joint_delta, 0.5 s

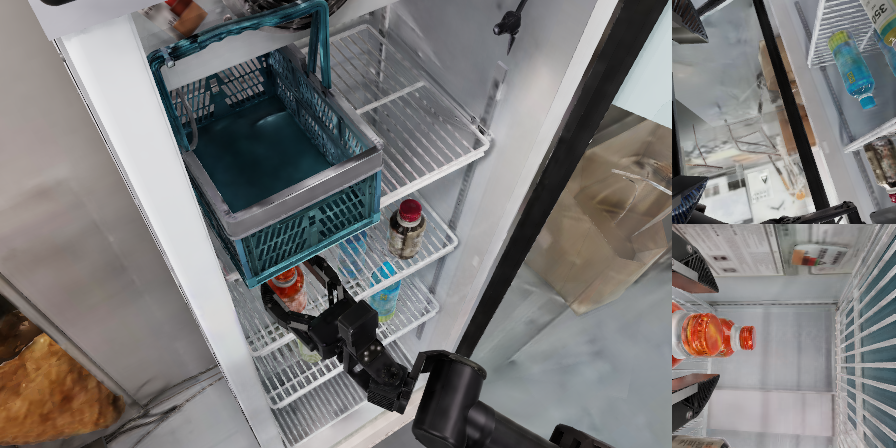R joints -7 -17 27 -119 -18 24 -27, 576 -83 398, 99 15 -1, 15 -99 1, 72. L joints 12 8 3 -119 66 81 -16, 284 -34 230, 17 -94 -29, -26 -33 91, 106. Camera 162 74 1177, 47 -29 -83, -53 -85 0

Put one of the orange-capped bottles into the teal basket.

R468485519525472486477440
